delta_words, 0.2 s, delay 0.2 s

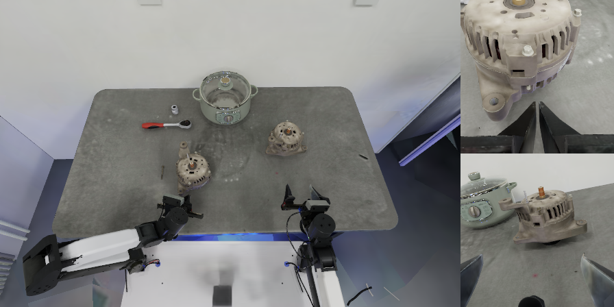R 260 825 340, -12 17 98, 97 25 8, 88. L -145 891 325, 24 52 82, 96 -3 -26, 3. Camera 979, 1 86 50, 100 -1 0

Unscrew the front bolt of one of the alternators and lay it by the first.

R right 0 L left 7 up 54 away 15 tipaway 8 cw 14 tipright 1 open 13
